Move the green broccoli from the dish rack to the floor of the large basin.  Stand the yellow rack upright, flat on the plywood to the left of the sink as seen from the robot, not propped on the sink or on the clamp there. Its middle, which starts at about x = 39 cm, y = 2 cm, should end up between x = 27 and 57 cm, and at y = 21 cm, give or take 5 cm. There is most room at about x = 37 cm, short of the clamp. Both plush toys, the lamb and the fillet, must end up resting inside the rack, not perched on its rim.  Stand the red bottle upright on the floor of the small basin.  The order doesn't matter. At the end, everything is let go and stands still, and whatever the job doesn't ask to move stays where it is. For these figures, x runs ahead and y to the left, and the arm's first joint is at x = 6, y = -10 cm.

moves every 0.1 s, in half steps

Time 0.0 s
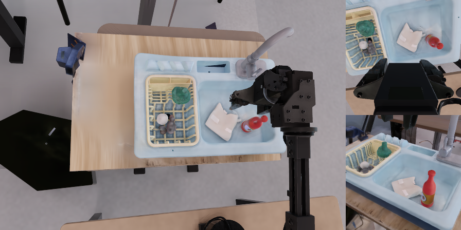C573 R562632288495600500401495512052

R503528502500508500500
R504554505500518500500
R504568501498528499500
R504568501497534498500
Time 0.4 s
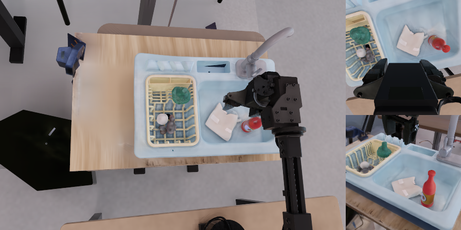C573 R562643290495600501403495523052

R508568503497536498500
R508568503498538496500
R509572501497536498500
R510570502496532499500
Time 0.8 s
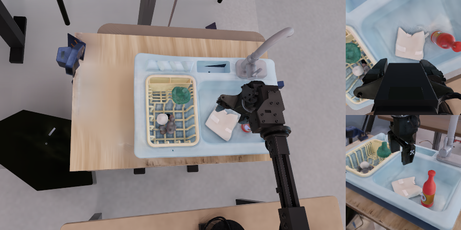C573 R562657291496600502412496547052

R509544501497520498500
R509538501497514498500
R509538501498514499500
R510540500497514498500
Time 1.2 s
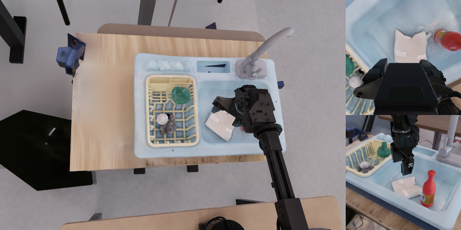C573 R563664291496600501415496552052

R510526500497510498500
R510520500498506499500
R509520501500506500500
R510520500498506499500
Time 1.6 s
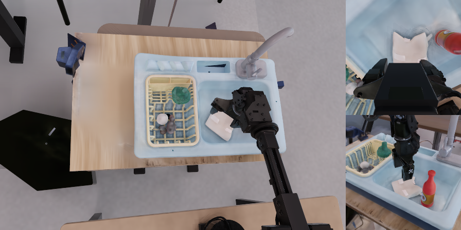C573 R563668291497600501416497554052

R508518498
R507514500
R507514500
R509516501
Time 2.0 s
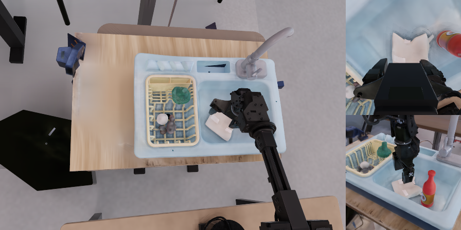C573 R563670291497600501416497554052

R508516498
R508510498
R508506498
R507502500
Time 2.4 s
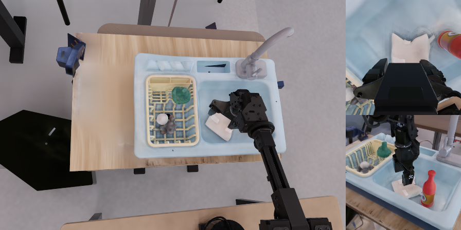C573 R563672291497600500416497554052

R508502498
R508502498
R507502500
R506502499
R504500501
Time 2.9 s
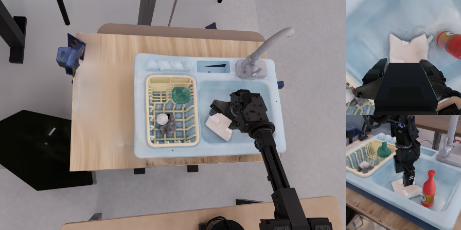C573 R564672291497600500417498555052

hold
hold
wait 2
R500518500
R500536500
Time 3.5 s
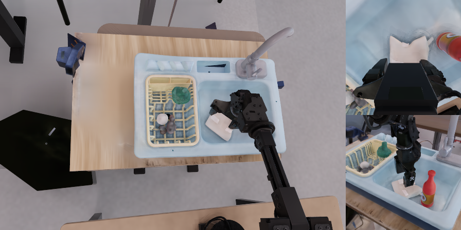C573 R564674292497600501417497556052

R499540497
R501534496497502501500
R499522497
R499514497
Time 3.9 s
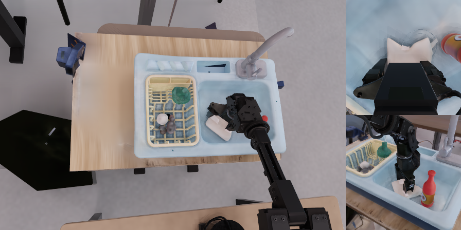C573 R564679291497600501417497556052

R499508497499500502460
R499504497499500502460
R499504497500500500462
R499504497500500500463
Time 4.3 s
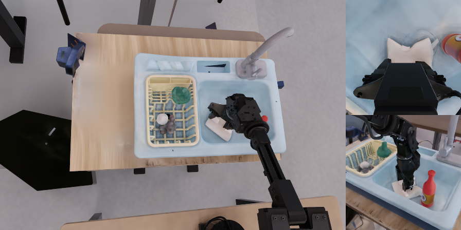C573 R564679291497600501417497556038

R499502497499500502463
R499502497497500501463
R498486499
R496470502
R489444512
R482420526
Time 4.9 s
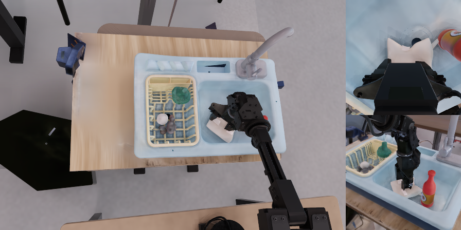C573 R565676291497600495418501558038

R483442525507498500490
R486472512507498500490
R489488505
R489490505
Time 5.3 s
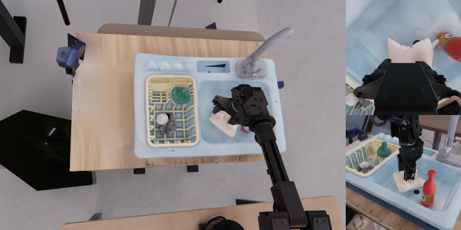C573 R565671293497600497419499559038

R489490505
R491490503
R491490503
R492494502
R494496501
hold
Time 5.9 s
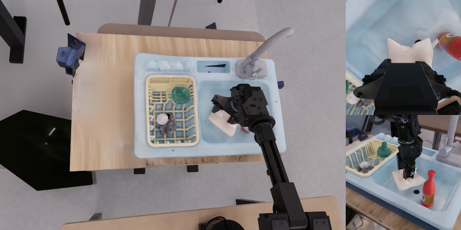C573 R564670293497600498419499558038

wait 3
R495474497
R490450493
R476442488503492499490
R465446483503484499490
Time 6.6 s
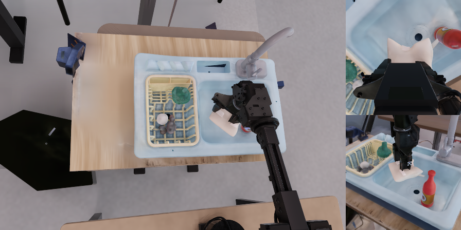C573 R561662291498600497417499556038

R454460478502472501490
R450470480502464501490
R451480483502462501490
R451486483502462501490
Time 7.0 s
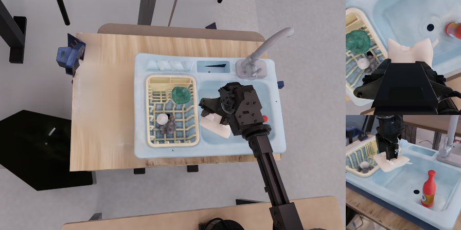C573 R552656288498600498407499537038

R453488484500462500490
R451490486500462500490
R449496489500462500490
R449498489500460500490
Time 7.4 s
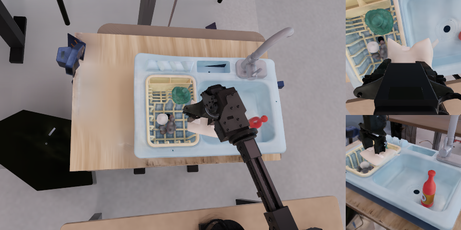C573 R542655285498600498401498512038

R444506490500462500490
R438514491500466500490
R440532495500478500490
R448548498498488499490
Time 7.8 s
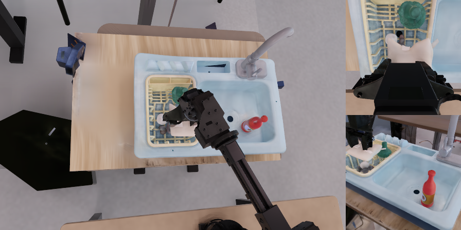C573 R531656284497600499400497492038

R470538501498494499490
R486540500
R493544500
R495548497
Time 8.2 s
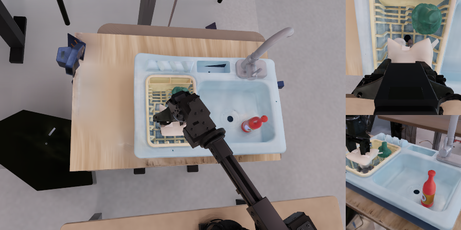C573 R527663285497600500401497490038

R498532496
R501526496
R504528498
R504530498
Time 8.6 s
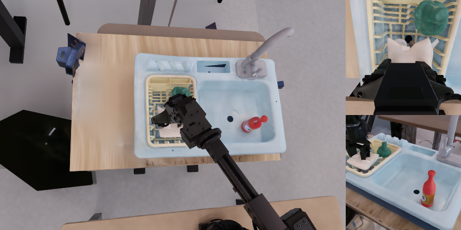C573 R527666284497600500401497490038

R502528497
R502522497
R504522498
R503524499
